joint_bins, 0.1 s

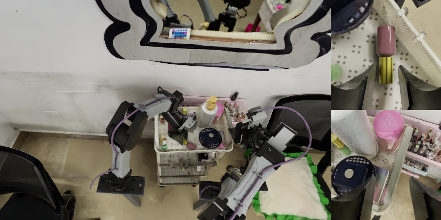R joints -41 42 43 -46 -56 -39, 221 -252 307, 84 37 -40, 39 -92 -2, 51. L joints -33 108 75 -64 55 89, 200 -44 193, -50 -65 -57, -84 54 12, 34. Camera -158 41 1016, 53 1 -85, 6 -100 2

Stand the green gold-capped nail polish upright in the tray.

128 128 128 128 128 128 152 128 128 128 128 128 128 98
